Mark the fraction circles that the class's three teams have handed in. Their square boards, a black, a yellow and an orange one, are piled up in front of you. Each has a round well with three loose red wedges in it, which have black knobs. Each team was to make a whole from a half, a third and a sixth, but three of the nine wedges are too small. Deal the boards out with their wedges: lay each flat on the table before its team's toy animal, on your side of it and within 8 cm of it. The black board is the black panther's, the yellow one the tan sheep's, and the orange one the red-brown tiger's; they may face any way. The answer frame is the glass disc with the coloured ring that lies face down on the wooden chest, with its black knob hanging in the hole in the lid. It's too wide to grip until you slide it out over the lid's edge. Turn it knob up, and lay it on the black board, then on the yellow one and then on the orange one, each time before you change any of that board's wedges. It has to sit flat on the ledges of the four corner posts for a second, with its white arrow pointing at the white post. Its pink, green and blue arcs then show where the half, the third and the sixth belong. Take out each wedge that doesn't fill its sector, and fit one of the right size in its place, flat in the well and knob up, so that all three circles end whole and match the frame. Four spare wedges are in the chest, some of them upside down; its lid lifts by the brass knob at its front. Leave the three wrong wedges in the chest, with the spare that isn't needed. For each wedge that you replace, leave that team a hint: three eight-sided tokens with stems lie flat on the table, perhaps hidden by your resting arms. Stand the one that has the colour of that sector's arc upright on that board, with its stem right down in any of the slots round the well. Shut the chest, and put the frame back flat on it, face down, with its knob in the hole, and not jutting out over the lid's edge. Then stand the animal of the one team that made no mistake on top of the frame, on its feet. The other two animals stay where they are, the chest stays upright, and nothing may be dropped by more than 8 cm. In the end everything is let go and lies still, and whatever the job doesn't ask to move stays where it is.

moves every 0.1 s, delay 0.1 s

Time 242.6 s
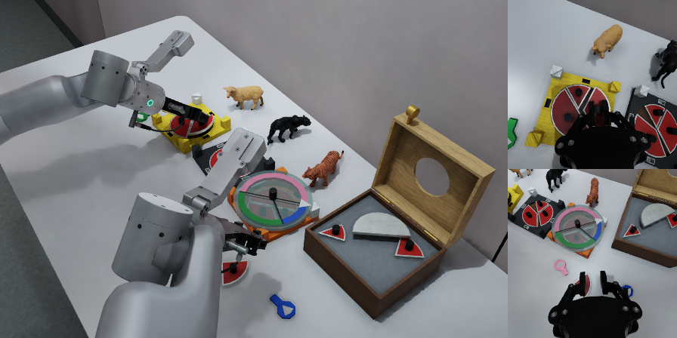C545 R498655373535571561587500450023e471614253 L474674463551570550581481444011e366644408

L500498501
L500498501
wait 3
L500501500
L500503499
L500505499
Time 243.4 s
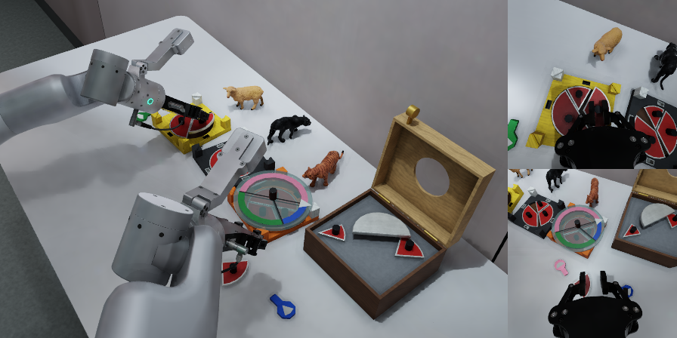C545 R498655373535571561587500450023e471614253 L474673463552569551581481444011e366644408

L500508498
L499509499
L499508499
L498506500
L497504501
